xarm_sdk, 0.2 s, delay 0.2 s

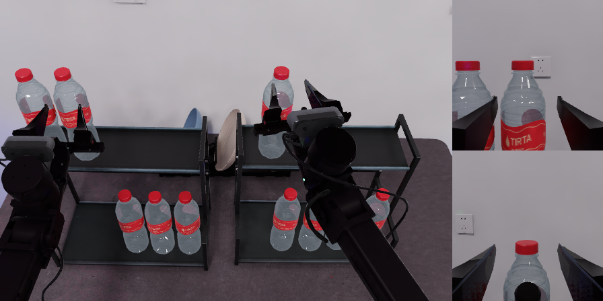R 484 -127 544, 95 20 25, 20 -98 0, 62. L 464 295 499, 97 1 25, 1 -100 0, 62. Camera -129 -7 1030, 68 0 -73, 0 -100 1
right.set_servo_cartesian([483.8, -127.2, 544.3, -0.1, -75.6, -168.0])
right.set_gripper_position(568)
left.set_servo_cartesian([464.0, 295.4, 498.9, -0.3, -75.5, -178.8])
left.set_gripper_position(571)

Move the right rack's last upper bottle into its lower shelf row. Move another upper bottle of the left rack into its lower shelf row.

right.set_servo_cartesian([484.0, -127.3, 542.8, 0.4, -75.8, -168.5])
right.set_gripper_position(576)
left.set_servo_cartesian([470.5, 371.7, 539.9, -1.3, -75.8, -178.5])
left.set_gripper_position(575)
